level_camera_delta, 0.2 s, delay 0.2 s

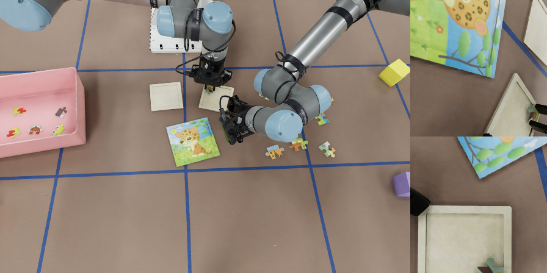R 51 796 559, 0 100 0, -98 0 19, 27. L 113 797 455, -34 76 55, -39 -65 66, 0. Camera 815, 4 91 41, 100 -4 0

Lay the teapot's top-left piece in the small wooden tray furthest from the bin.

R500501500500500500512 L500500500500500500501
